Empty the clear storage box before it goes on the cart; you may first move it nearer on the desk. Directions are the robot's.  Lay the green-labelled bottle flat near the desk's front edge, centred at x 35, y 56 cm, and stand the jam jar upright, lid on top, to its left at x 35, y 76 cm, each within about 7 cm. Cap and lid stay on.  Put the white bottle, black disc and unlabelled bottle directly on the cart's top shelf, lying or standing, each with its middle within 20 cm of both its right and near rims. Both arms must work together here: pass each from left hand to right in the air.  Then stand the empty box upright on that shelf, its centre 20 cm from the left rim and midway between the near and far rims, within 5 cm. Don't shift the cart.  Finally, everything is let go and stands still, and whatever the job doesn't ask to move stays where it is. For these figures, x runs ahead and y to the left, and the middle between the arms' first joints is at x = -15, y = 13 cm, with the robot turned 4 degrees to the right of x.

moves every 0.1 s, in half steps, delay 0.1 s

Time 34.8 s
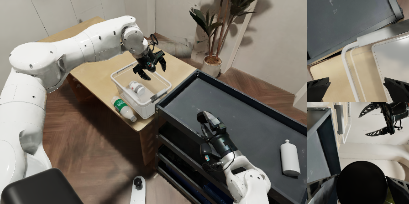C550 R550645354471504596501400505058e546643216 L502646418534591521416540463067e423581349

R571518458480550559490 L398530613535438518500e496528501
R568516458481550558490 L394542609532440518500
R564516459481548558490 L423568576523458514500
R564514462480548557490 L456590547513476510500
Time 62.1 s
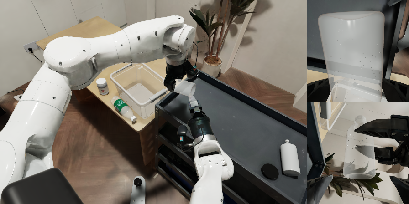C550 R536636369489499599475403496074e519653231 L524640391509599512444515419056e447576348

R500500500 L500496500
hold
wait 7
R500500523497498497500
R501502547494496494500
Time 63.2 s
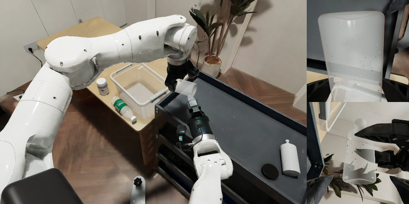C550 R536636370488499599475403496074e519652233 L525640391509599512444515419056e448575348

R497498562494494494500
R497500565494494497500
R494500551
R494502537
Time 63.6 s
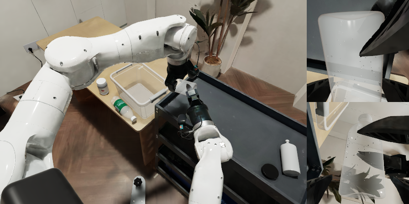C550 R536635382485502599472404498074e523647242 L525640391509599512444515419056e448575348

R494504520
R497500508
R499500501499500499469
R499498501500500500469
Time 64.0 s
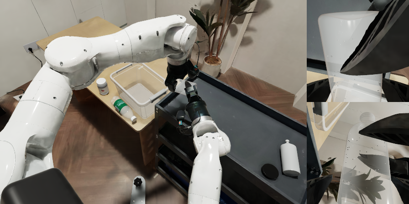C550 R535636386485503599472404499069e523645246 L525640391509599512444515419056e448575348

R499498501500500500481
R500502500500500500487
R500502500500500500487
R500502500500500500487
hold
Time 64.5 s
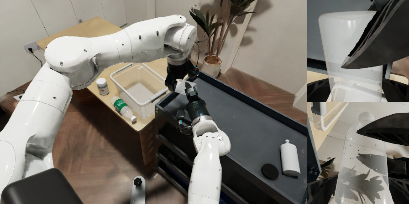C550 R535636386485503599472404498057e523645246 L525640391509599512444515419056e448575348

hold
L500500500500502500520
L500500500500502500520
R511498492 L490504507500500500514
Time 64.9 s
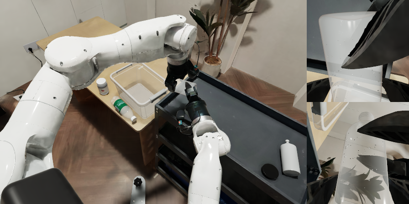C550 R535636386485503599472404498057e523645246 L525640391509599512443515419067e447575348

R524494485 L480506514
R560486461499502501490 L453514530500500500463e467492504
R585478441499504504490 L432520539501502501463e452492506
R611496432497524525490 L402524544500506503477
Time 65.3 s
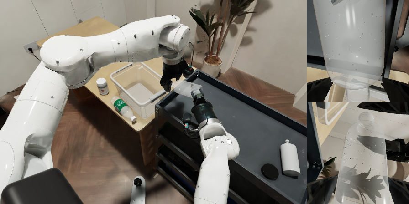C550 R543634380485504599473404499057e525646243 L519642394509599512443515419052e443575348

R613520432493540547490 L383530538499512501495
R603538434489546557490 L366540538497512503500
R599532438491550559490 L360540538496512501500
R591532441490552561490 L361540536496514501500
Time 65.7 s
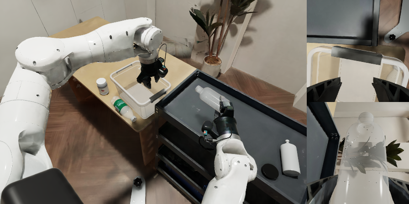C550 R567639367513510599507401509057e519651237 L496648402509599509434513426038e427577349

R589534442490552561490e467500510 L361540536497514503500
R591530444491552559490e489494517 L380536529497510503500
R589534445489550559490 L397532524497508503500
R589528445491550559490 L428522518
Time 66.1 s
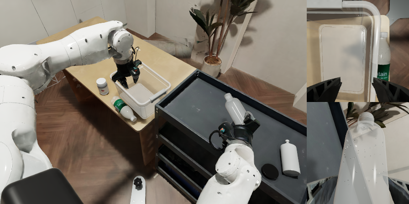C550 R587648354541532586554416505057e512651240 L472655408508599506426510434038e413580346

R592530445491550559490 L450516513499502501500
R595538442491550559490e564466536 L477510506
R598536442491550559490e585458531 L487508501
R579556449491534540490 L497504500
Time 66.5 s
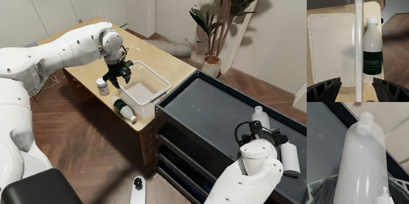C550 R606657341550558564583447483057e518645249 L464657410508600505424509435038e409581345

R554570463497518523490 L497504500
R528586472497508514490 L497504500
R518574482 L497504500
R504556493 L499504499e501488499
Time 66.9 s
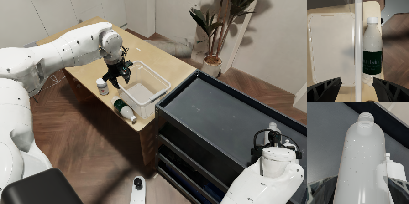C550 R616671334548568556588460474057e525642250 L463657410508600505425509435038e409581345

R501546493e503510483 L499504499e501488499
R501520499501500499514e507508484 L506492503
R500508497499500499513 L507494501
R499500501500500500509
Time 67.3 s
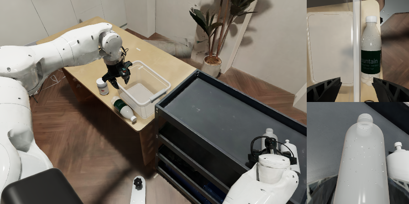C550 R617678333547568556588460474064e525643248 L463658410507600505425509435038e409580345

hold
hold
hold
hold
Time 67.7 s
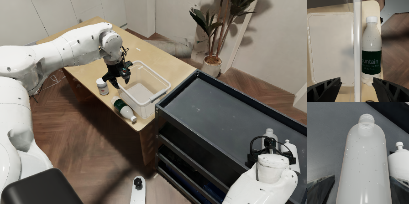C550 R616679334547568556588460474068e525643247 L463658410507600505424509435038e409580345

hold
hold
R493476490 L501526499
R486452480 L504552499
R486424460508480500507 L499562496
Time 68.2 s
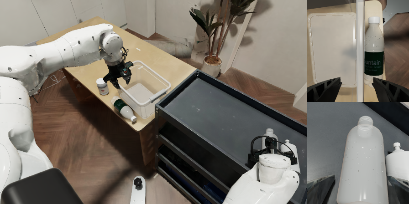C550 R616675332547568556588461474068e525644246 L464660410508599506424510435038e409581345

R487406445514462503507 L499554499
R502406431516458501500 L499532499
R502414439518454501500 L499514499
R506442452513466501500 L499504501500498500462
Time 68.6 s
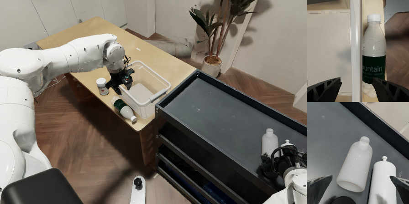C550 R613657322527562574593464496074e532646236 L464669410508600506424509435038e411583346

R506460469508478500500e544490459 L497502500500500500462
R497484489504488501500e526496472 L497502500500500500478
R500500494 L497502500500500500488
R494504503 L497502500500498500488
